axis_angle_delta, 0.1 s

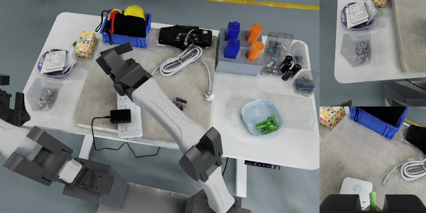R 322 136 156, 63 19 -75, 48 -86 19, 6. L 115 467 173, 56 -1 -83, 1 -100 1, 73. Camera -59 -45 873, 41 10 -91, 23 -97 0

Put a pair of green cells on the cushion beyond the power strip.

right position: -0.3 4.2 -0.2; rotation: -0.31 -0.29 0.90 8.9; gripper: 0.0
left position: 0.0 0.0 0.0; rotation: -0.95 0.29 0.10 0.1
